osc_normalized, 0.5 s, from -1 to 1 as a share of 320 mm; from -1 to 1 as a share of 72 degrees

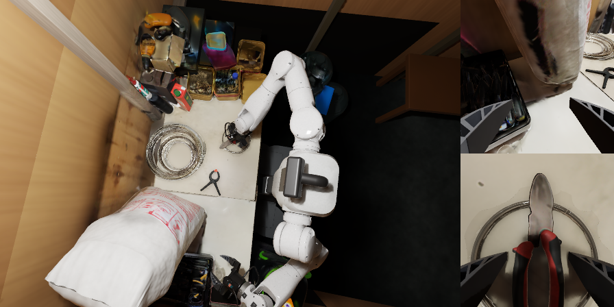R 268 -231 18, 19 17 -97, 67 -74 0, 82. L 250 421 222, 75 -27 -60, -36 -93 -3, 90. Camera 247 69 1360, 3 -15 -99, -99 -17 0

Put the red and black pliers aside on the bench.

[0.006, 0.006, -0.004, 0.003, -0.001, 0.000, -0.82, 0.000, 0.000, 0.000, 0.000, 0.000, 0.000, -1.00]
